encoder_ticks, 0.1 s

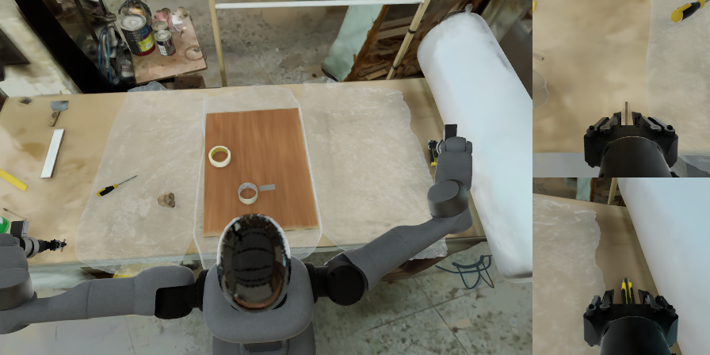R joints -130 -30 49 44 107 -22 -15, 603 -815 108, 61 -34 -72, -22 -94 26, 46. L joints 49 20 39 -66 -83 20 44, 273 782 12, 34 0 -94, 0 -100 0, 21. Camera -144 -11 1209, 49 -3 -87, -6 -100 0
568,1711,2603,2552,3264,1803,1877,46,2610,2279,2494,1302,1099,2280,2554,21

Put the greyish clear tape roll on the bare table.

568,1711,2603,2552,3264,1803,1877,45,2609,2282,2493,1301,1099,2281,2554,22
